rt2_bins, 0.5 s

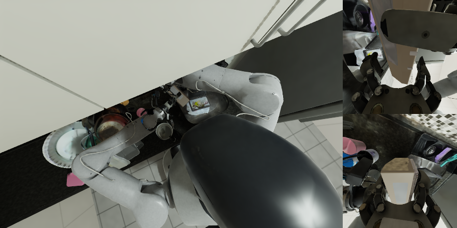R 503 -52 270, 24 2 -97, 35 -93 7, 78. L 428 -81 253, 37 -92 -10, -13 -15 98, 96. Camera 182 74 886, 24 -10 -97, -42 -91 -1

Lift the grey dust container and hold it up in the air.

0 128 128 128 128 128 128 177 128 128 128 127 129 128 207
